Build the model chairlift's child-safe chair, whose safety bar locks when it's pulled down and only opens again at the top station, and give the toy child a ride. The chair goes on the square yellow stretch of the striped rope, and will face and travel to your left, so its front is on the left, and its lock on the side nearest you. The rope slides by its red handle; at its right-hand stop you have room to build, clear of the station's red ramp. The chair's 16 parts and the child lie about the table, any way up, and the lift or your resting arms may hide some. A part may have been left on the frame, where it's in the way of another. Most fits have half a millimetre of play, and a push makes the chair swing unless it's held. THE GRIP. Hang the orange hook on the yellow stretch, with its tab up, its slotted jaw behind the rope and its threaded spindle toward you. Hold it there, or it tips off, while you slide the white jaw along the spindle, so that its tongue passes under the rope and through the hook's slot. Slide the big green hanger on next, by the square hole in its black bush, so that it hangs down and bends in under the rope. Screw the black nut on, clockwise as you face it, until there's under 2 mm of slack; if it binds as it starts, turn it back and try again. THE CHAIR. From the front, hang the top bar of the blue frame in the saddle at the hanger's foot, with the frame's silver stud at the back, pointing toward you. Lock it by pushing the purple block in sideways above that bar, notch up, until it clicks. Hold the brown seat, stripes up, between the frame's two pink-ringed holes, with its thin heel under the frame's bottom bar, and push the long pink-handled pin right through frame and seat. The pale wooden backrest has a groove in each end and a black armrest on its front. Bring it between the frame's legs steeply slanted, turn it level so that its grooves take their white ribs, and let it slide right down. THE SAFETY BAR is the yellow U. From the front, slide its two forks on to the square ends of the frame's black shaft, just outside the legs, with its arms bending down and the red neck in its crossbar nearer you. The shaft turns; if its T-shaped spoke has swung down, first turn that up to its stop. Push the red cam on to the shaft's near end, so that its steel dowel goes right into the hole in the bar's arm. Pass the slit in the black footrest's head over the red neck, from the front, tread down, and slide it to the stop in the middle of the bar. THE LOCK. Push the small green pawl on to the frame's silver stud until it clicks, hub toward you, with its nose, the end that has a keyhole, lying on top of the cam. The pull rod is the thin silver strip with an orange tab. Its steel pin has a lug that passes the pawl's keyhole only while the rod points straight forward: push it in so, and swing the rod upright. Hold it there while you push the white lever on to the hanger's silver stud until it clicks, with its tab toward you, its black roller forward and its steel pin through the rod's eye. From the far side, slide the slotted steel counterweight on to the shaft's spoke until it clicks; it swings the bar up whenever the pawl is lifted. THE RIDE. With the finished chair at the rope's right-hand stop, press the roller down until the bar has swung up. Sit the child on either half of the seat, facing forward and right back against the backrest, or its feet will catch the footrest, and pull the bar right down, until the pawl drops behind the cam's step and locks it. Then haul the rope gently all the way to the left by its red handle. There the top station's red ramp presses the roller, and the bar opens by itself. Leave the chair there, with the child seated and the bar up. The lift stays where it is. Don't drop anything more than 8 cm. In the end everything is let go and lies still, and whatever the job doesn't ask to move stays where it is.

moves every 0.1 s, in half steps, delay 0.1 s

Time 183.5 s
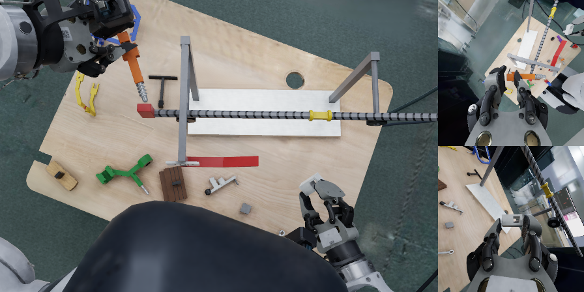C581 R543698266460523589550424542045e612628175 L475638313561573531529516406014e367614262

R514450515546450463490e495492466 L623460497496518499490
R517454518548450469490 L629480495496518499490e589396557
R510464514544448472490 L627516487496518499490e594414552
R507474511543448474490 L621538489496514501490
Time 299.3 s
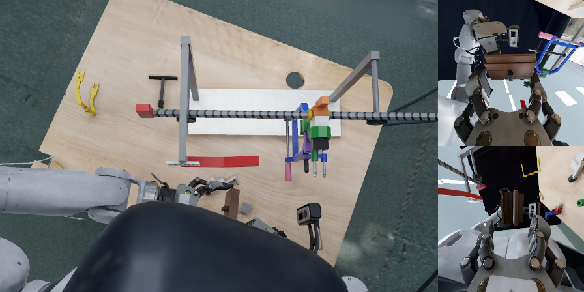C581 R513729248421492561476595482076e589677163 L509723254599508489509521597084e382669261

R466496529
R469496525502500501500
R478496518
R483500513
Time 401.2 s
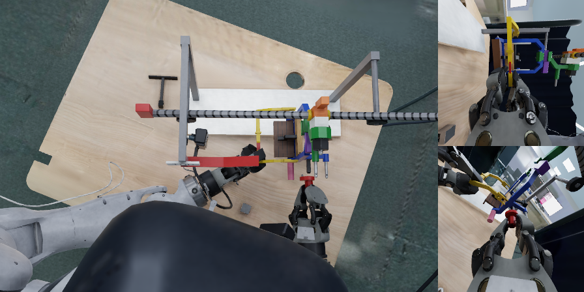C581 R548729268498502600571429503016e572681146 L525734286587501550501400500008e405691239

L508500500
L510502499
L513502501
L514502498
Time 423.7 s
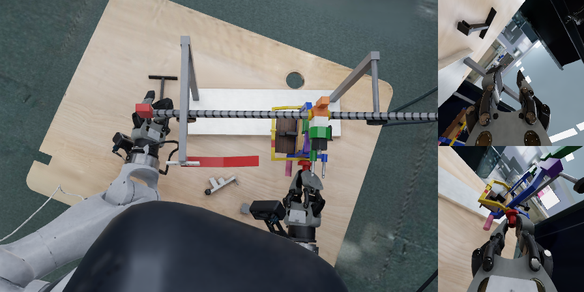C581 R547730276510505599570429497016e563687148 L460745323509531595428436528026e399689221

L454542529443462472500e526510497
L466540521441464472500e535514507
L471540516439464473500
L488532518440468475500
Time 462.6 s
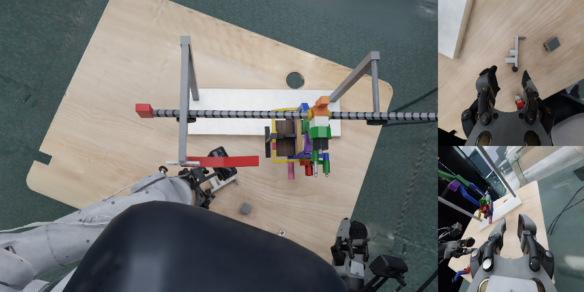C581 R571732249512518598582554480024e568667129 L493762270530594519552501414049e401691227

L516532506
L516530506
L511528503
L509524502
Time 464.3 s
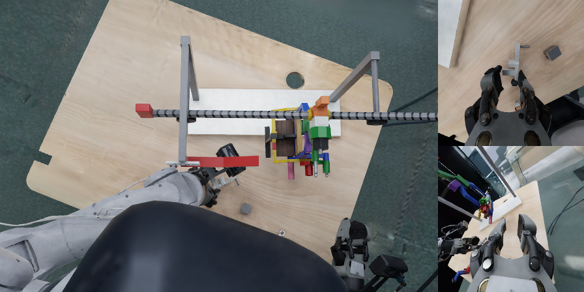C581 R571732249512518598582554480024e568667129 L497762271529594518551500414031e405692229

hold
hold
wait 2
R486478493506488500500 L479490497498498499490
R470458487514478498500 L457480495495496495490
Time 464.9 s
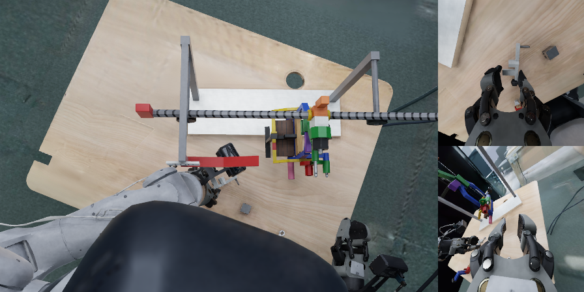C581 R570731249509517598582555483024e570665129 L495762271530594517552499414031e402691228

R453432479522466496500 L429468490492492492490
R443418473526458497500 L412460486491490488490
R445420473524458498500 L392452483490490486490
R450428474522462496500 L381446481488490487490
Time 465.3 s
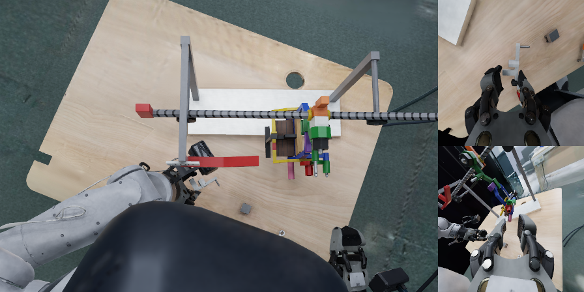C581 R559715245483499599583553515024e577658129 L479754268537592512556488418031e386681223

R460444480518470497500 L379440480481488482490
R469458485512478499500 L383438481474486478490
R486478493506488498500 L412440486459484471490
R495492497 L443440488445484465490e467444486
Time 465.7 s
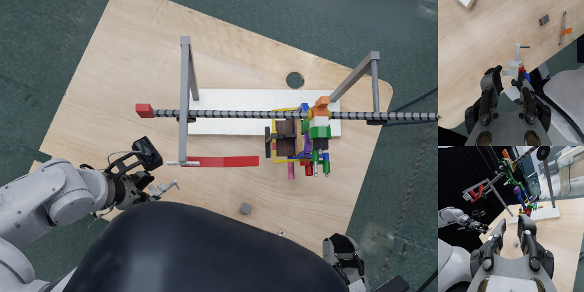C581 R553706242468491594581549533024e582653130 L460741262553584496558460429031e368663219

L490444494440484462490e496494507
L523448494438486462490
L557436481437492463490
L570428467435494463490
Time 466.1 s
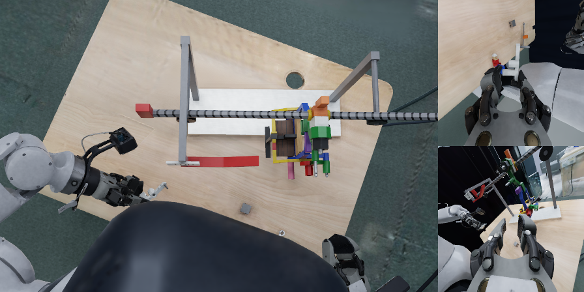C581 R553706242467491594581549533024e582652130 L463728258575558468546419463031e367662221

L582418458437494465490
L585418453438496469490
L585410453436498469490
L581406456432498468490e532538510
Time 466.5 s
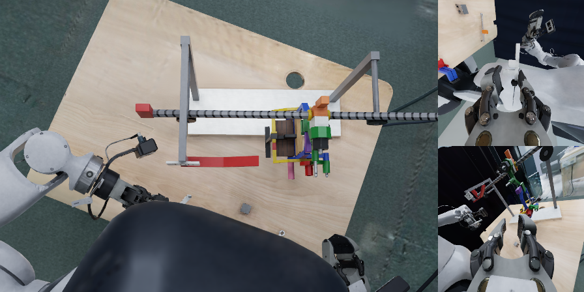C581 R553706241467491594580549533024e582652130 L480710248586520452526404508031e373670224

L572402460428498471490e529532507
L563406463427502476490
L566412476426502476490
L571418486426500478490
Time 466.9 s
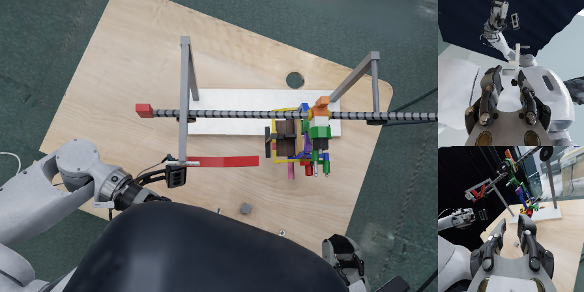C581 R553706241467491594580549533024e582652130 L494690241586477454509418557031e382679222

L590446505426500484490e574552481
L609468521425500489490e592556482
L619498537434500494490
L619516545442500499490
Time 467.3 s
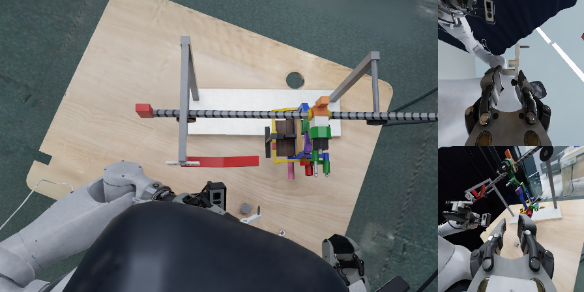C581 R553706241467491594580549533024e582652130 L514682244583451474504457590031e398688218

L615528551449502503490
L610528550453502502490
L593524548461500502490
L578520546468500502490
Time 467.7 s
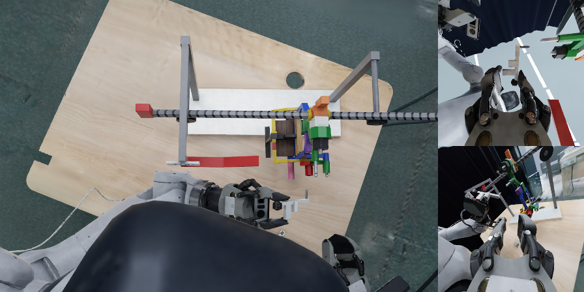C581 R553706241467491594580549533024e582652130 L535688255584447491505490599031e417694219

L545512544482500501490
L520504544494500500490
L506502530
L503500512
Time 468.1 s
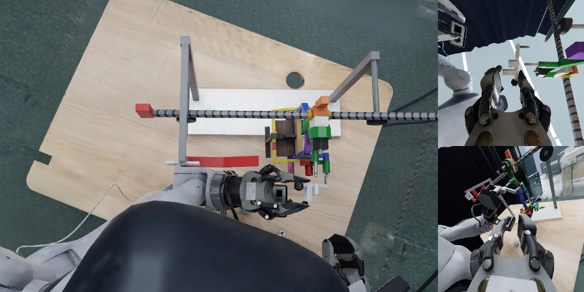C581 R553706241467491594580549533024e582652130 L541689262585447495505498600031e426696221

hold
hold
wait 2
L499496504498500499490
L500492506495500495490
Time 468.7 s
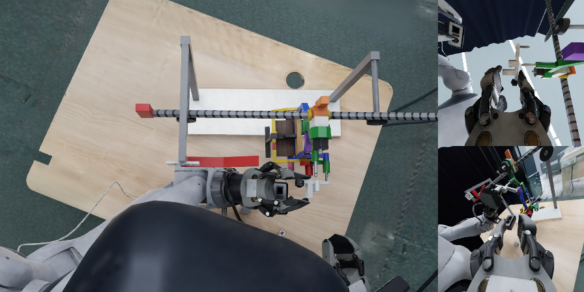C581 R553706241467491594580549533024e582652130 L541689262584447495505499600031e426696222

L500496508
L502500506
L500500506
L500500506
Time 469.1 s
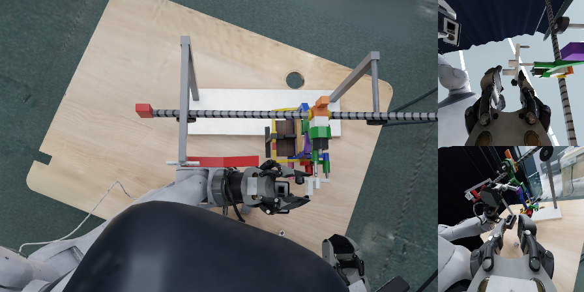C581 R553706241467491594580549533024e582652130 L541688264583445496505501600031e427696222

L500500506
L500500506
L500500506
L500502506
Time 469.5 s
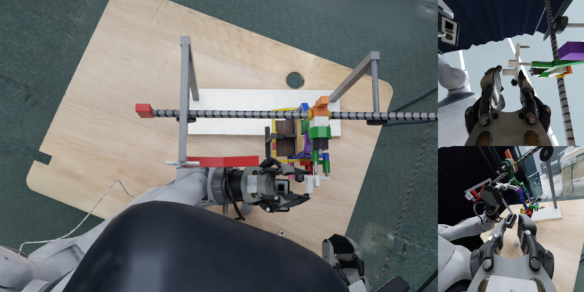C581 R553706241467491594580549533024e582652130 L541688265583445496505501600031e427696223

L499502504e493500512
L499500504e491500513
hold
hold
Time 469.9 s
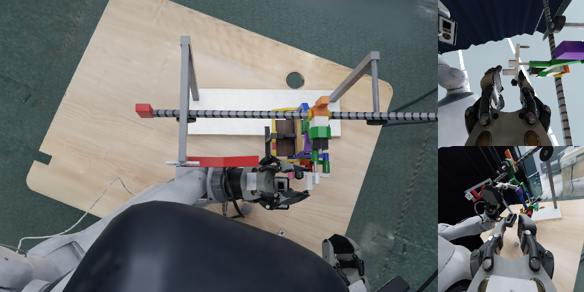C581 R553706241467491594580549533024e582652130 L541688266583445496505501600031e427696225

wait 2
L501502502502500491490
L499504504502500483490
L502506506499500480490
L502504506499500480490
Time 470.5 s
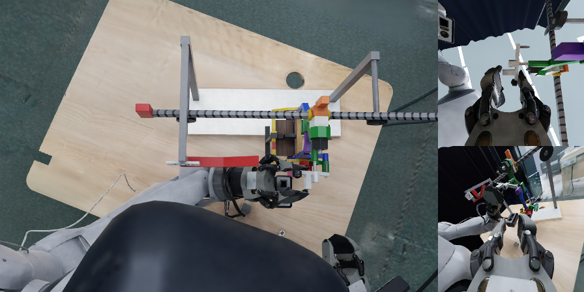C581 R553706241467491594580549533024e582652130 L540689267577437496505500600031e430696228

L503504503499500488514
L502502501499500498512
L501500498500500500510
hold
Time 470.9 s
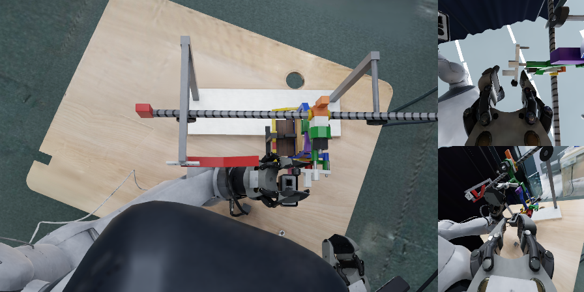C581 R553706241467491594580549533024e582653130 L540689267574433497504500600041e433696231

hold
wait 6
Re474512486
Re448522474
R504500501e434526470
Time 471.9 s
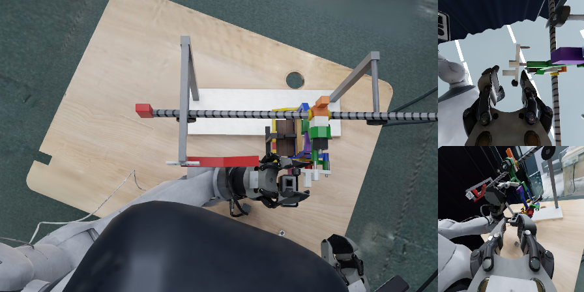C581 R552706241466491593580549534024e578654128 L540689267574433497504500600041e433696231

R507500502e431528475
R507498502e430528479
R507498502e429528483
R507498502e444524490
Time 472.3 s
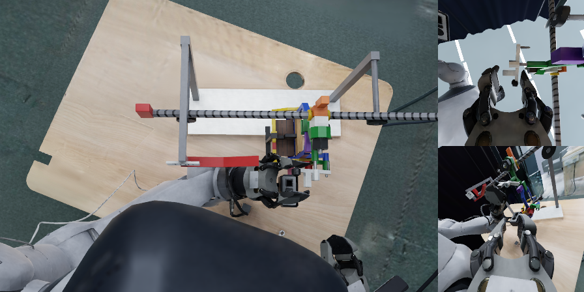C581 R552706241466491593580550534024e566659124 L540689267574433497504500600041e433696231

R507498504
R505498503
hold
hold
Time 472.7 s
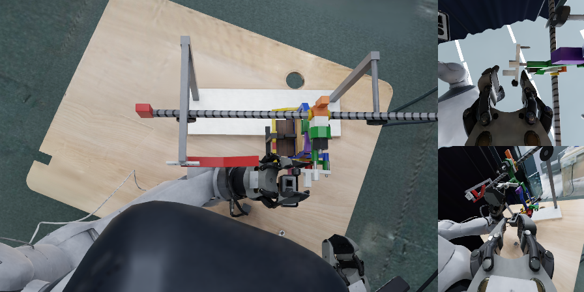C581 R553706241467491594580549533024e562660122 L540689267574433497504500600041e432696231

hold
R491518496491494490500 L482516501
R483536492480488480500 L464532503
R474558486469478469500e557460504 L439548510511500510500
R464572481460470459500e569456509 L423552514523498517500
R454582475454462452507 L399554526538496525500
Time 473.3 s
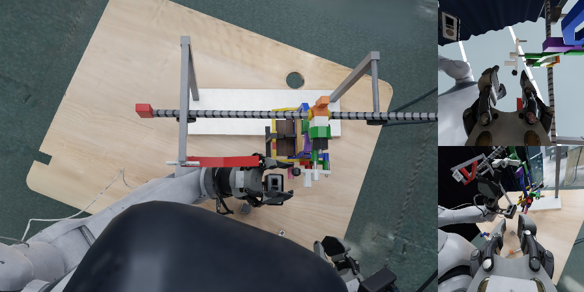C581 R548718239455519588585539535024e569656124 L529697268577437492505493600041e424695234

R454584475452462451507 L387552534547494531500
R455584477451462449507 L393546534545494530500
R453582477451460449500 L410542528540494527500
R451578480454462450500 L437534519528496520500
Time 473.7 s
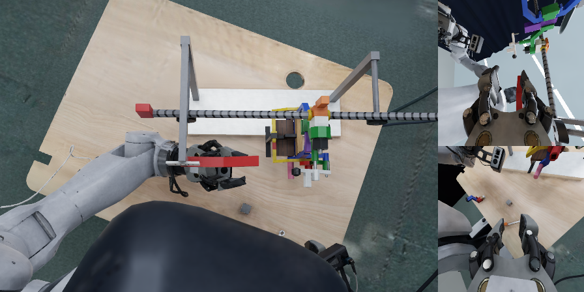C581 R540737233451565558586522547033e580656130 L509707273588458479505464593041e408692238

R454576483456462452500 L455530516520498513500
R459562492463468462500 L479514508510498506500
R466550503471474468500 L491504506
R472538505479482475500 L499498504e490492515
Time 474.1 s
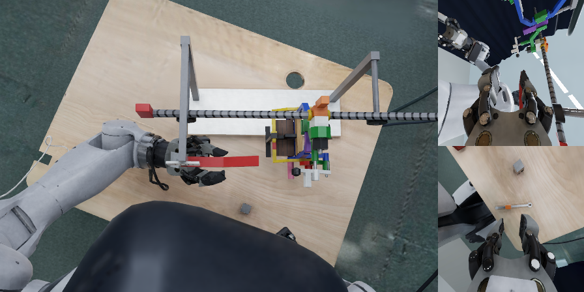C581 R533752227466591524578513561033e583669142 L504712274591466476507456590041e401690240

R475528507485486483500 L499498504e489492520
R483516507492492492500
R491506504
L499498504
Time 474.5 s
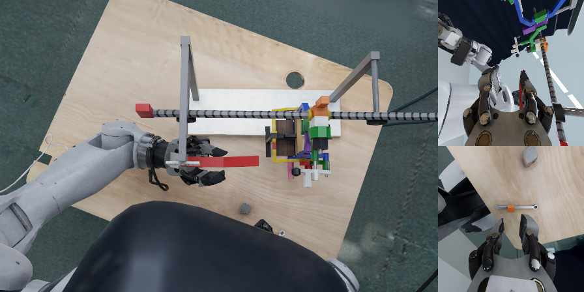C581 R530755228473595516575511565033e579679148 L504712274591465477506456590041e400689242

L499498504
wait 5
R493516504
R484530508496500499500
R478538510
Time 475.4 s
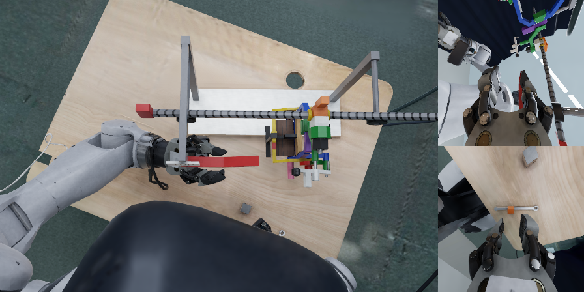C581 R529759228473595514575512565033e577680150 L504711275591466477506456590041e400689242

R478536512497500503500
R485532506
R489528505
R493516504500500500467
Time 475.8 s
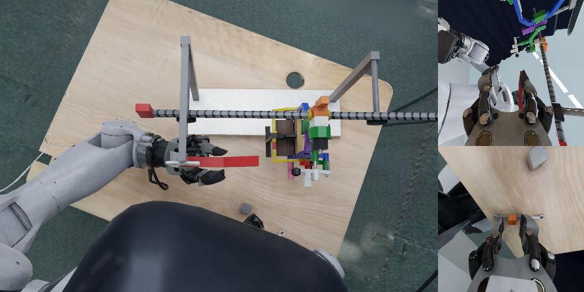C581 R526765230472595512575513565033e573684152 L504711275591466477506456590041e400689242

R496506501500500500467
R498500501500500500479
R500500500500500500485
R500500500500500500485
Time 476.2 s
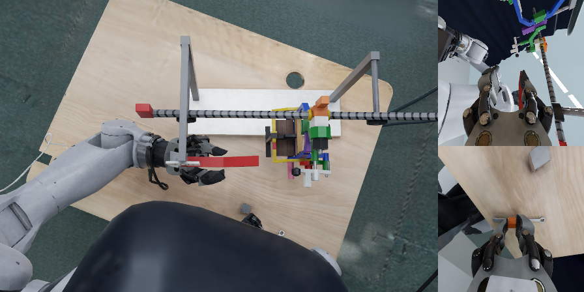C581 R525766230473595512575513565016e573685153 L504711275591466477506456590041e400689242

R500500500500500500485
R500490500
R500480500
R498462501
R500450500
R501464502
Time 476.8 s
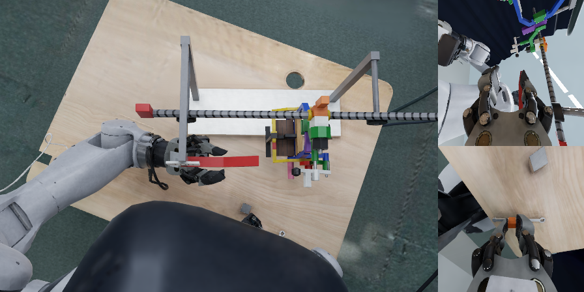C581 R525760230473595512575513565016e573684152 L504711275591466477506456590041e400689242

R502486501
hold
hold
hold
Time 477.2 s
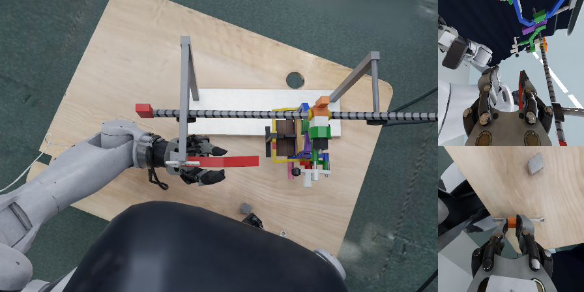C581 R525758230473595512575513565016e575684152 L504711275591466477506456590041e399689240

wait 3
R515494509506490490490 L513494495490496509500
R529490515510482483490 L524490490480490518500
R546480525517470471490 L533482477467482525500
R560476532521460461490 L542480472459478532500
R568468538524454457490 L539476469460480529500
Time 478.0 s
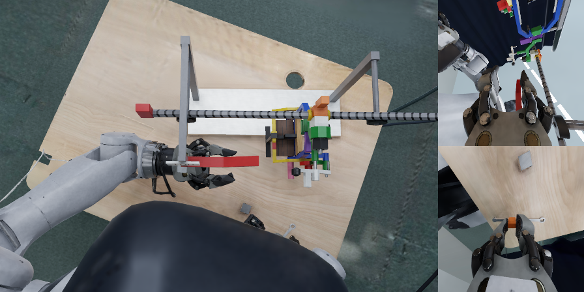C581 R534755234489598519561492579016e579682154 L511710273598481494502477597041e395688230

R573466541527450452490 L537474474463480526500
R566464539529448451490 L528478480473484522500
R554464531529448451490 L522480482479488514500
R536462526529450451490 L511490493489494507500
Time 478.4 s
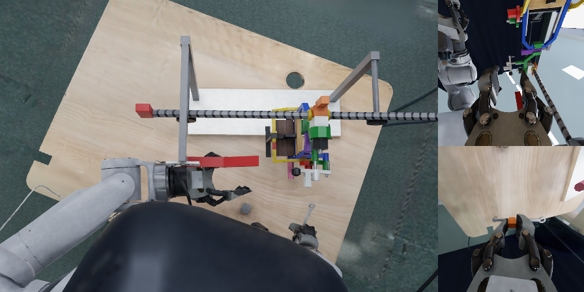C581 R548747243513591540521458588016e586677156 L518706269600498508492497600041e394687216

R522462519529450453490 L503494497
R505462517530448455490
R497462513529450451490
R490466515524450450490
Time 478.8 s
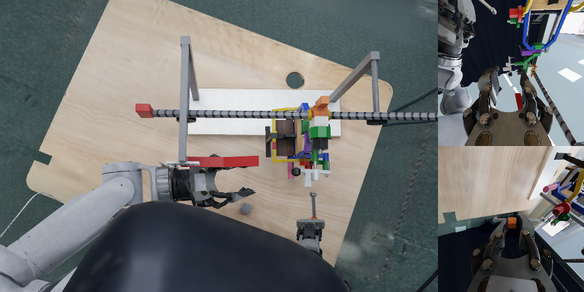C581 R551738249523572566473440575016e592671157 L518706269600499508492499600041e395687214

R484472519522450449490
R486472524521452447490
R484474527521452447490
R483476531521452445490
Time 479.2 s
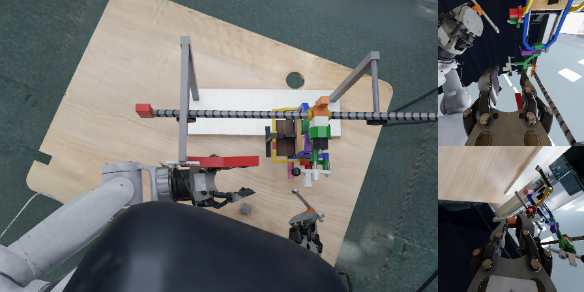C581 R547731254519551584429448547016e596669162 L518706269600499508492499600041e395687214

R484478533518454444490e542482598
R483474539518456444490
R483468546522452441490e541462642
R484468550521456447490e529460633
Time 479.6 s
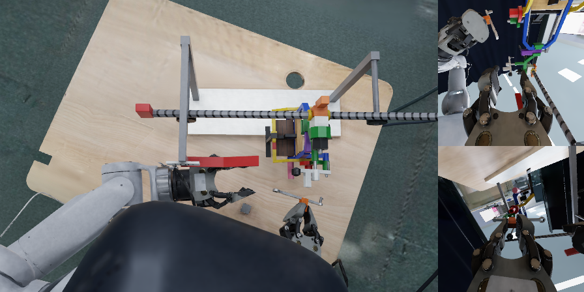C581 R543727259508536593405474518016e602665178 L518706269600499508492499600041e395687214

R487472551519460454490e517458620
R493480552513478472490
R496490549507492488490
R497496528
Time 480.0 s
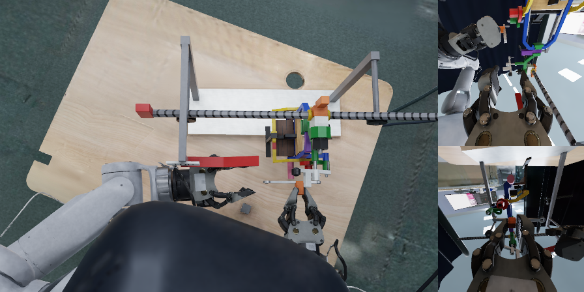C581 R541724268498527596400494500016e604660194 L518706269600499508492499600041e395687214

R499496513e499492521
Re500492516
hold
hold
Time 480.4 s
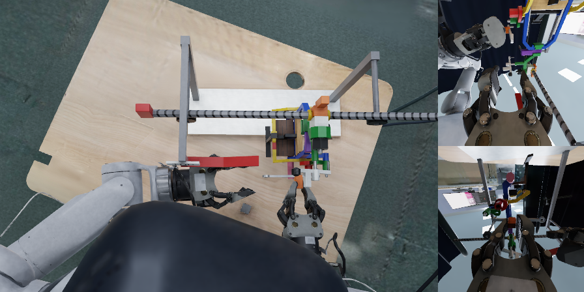C581 R541723269498527596400495500016e604660197 L518706269600499508492499600041e395687214

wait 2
R501504504503502503490
R500510506507504504490
R499512504507504502490
R496508501e491506521
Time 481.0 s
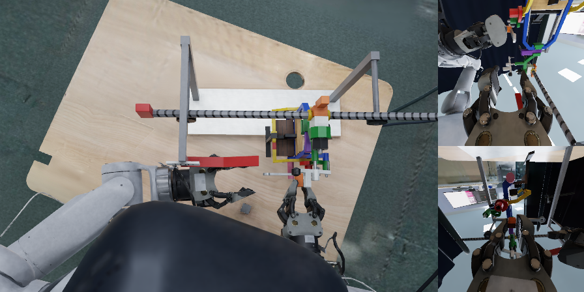C581 R541724270500523597400493501016e603661198 L518706269600499508492499600041e395687214

Re495498522
R495498503
hold
hold
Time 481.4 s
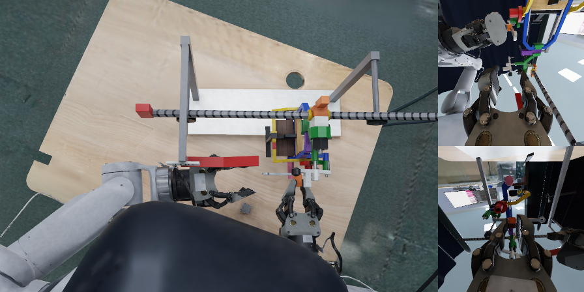C581 R541725270500523597400493502016e602662201 L518706269600499508492499600041e395687214

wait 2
R501500502495500503490
R502500506491500504490
R502496508494500502490
R502496506e499486527
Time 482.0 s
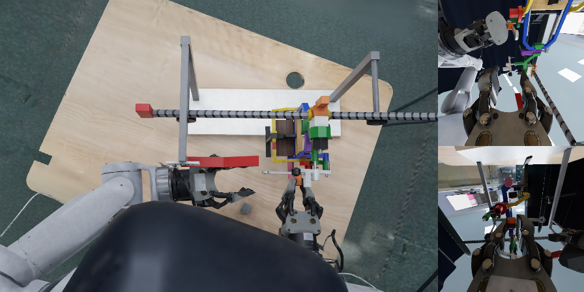C581 R541725271499527596400491502016e603660202 L518706269600499508492499600041e395687214

R501498504e497488530
R494496508
R498496507
R500498506
